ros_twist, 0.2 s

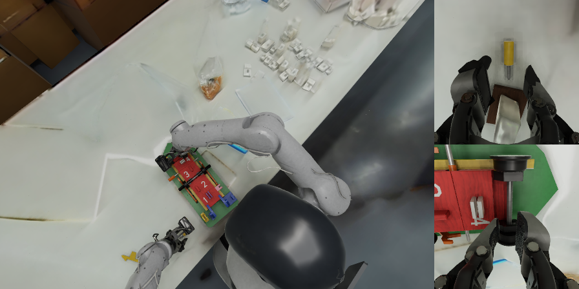R 537 -43 131, 17 19 -97, 98 -13 14, 19. L 270 214 55, -3 -37 -93, -100 10 -1, 35. Camera 209 44 1186, 20 -22 -95, -74 -68 0

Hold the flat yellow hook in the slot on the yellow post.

right_twist: {linear: {x: 0.000, y: 0.000, z: 0.000}, angular: {x: 0.00, y: 0.00, z: 0.00}}
right_gripper: {position: 0.020}
left_twist: {linear: {x: 0.001, y: -0.002, z: -0.002}, angular: {x: 0.00, y: 0.00, z: 0.00}}
left_gripper: {position: 0.034}
